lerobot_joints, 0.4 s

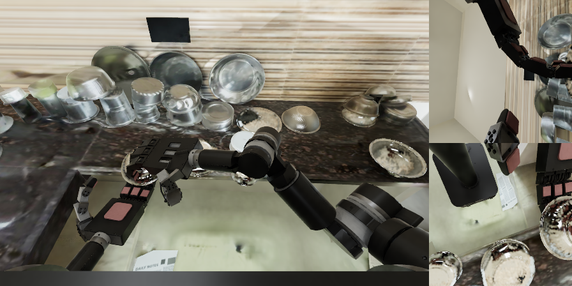R joints 149 -107 -130 -69 49 54 -20, 417 144 124, -53 63 -57, 83 26 -50, 116, tips -34 85 168, 65 207 224, 71 230 195, 66 251 164. L joints 115 105 83 115 -29 -30 44, 439 320 171, 72 68 13, -69 72 1, 117, tips -33 -91 164, 62 -217 210, 54 -242 184, 58 -260 151. Torso joints 76. Base. Camera 110 1 685, 66 1 -75, 0 -100 -1
{"right_j1.pos": 149.5, "right_j2.pos": -107.2, "right_j3.pos": -130.2, "right_j4.pos": -68.7, "right_j5.pos": 48.8, "right_j6.pos": 53.5, "right_j7.pos": -19.6, "right_grip.pos": 99, "right_thumb_x.pos": -34.3, "right_thumb_y.pos": 85.2, "right_thumb_z.pos": 167.8, "right_index_x.pos": 65.2, "right_index_y.pos": 207.0, "right_index_z.pos": 223.9, "right_middle_x.pos": 71.0, "right_middle_y.pos": 229.9, "right_middle_z.pos": 194.5, "right_ring_x.pos": 65.7, "right_ring_y.pos": 250.9, "right_ring_z.pos": 164.5, "left_j1.pos": 115.1, "left_j2.pos": 104.6, "left_j3.pos": 83.4, "left_j4.pos": 115.5, "left_j5.pos": -29.2, "left_j6.pos": -30.0, "left_j7.pos": 44.2, "left_grip.pos": 96, "left_thumb_x.pos": -33.2, "left_thumb_y.pos": -91.4, "left_thumb_z.pos": 164.1, "left_index_x.pos": 62.2, "left_index_y.pos": -217.2, "left_index_z.pos": 210.1, "left_middle_x.pos": 54.4, "left_middle_y.pos": -242.4, "left_middle_z.pos": 184.1, "left_ring_x.pos": 57.8, "left_ring_y.pos": -260.3, "left_ring_z.pos": 150.8, "t1.pos": 76.0, "forward.pos": 0.0, "left.pos": 0.0, "turn_left.pos": 0.0}

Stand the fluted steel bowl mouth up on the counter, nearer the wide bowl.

{"right_j1.pos": 149.5, "right_j2.pos": -107.2, "right_j3.pos": -130.2, "right_j4.pos": -68.6, "right_j5.pos": 48.8, "right_j6.pos": 53.5, "right_j7.pos": -19.6, "right_grip.pos": 99, "right_thumb_x.pos": -34.5, "right_thumb_y.pos": 84.8, "right_thumb_z.pos": 168.3, "right_index_x.pos": 65.3, "right_index_y.pos": 207.0, "right_index_z.pos": 223.8, "right_middle_x.pos": 70.9, "right_middle_y.pos": 230.3, "right_middle_z.pos": 194.9, "right_ring_x.pos": 65.6, "right_ring_y.pos": 251.5, "right_ring_z.pos": 164.9, "left_j1.pos": 115.1, "left_j2.pos": 104.6, "left_j3.pos": 83.4, "left_j4.pos": 115.5, "left_j5.pos": -29.2, "left_j6.pos": -30.0, "left_j7.pos": 44.2, "left_grip.pos": 96, "left_thumb_x.pos": -33.3, "left_thumb_y.pos": -91.3, "left_thumb_z.pos": 164.2, "left_index_x.pos": 62.4, "left_index_y.pos": -217.3, "left_index_z.pos": 210.1, "left_middle_x.pos": 54.0, "left_middle_y.pos": -242.3, "left_middle_z.pos": 184.0, "left_ring_x.pos": 57.5, "left_ring_y.pos": -260.2, "left_ring_z.pos": 150.7, "t1.pos": 76.0, "forward.pos": 0.0, "left.pos": -18.9, "turn_left.pos": 0.0}
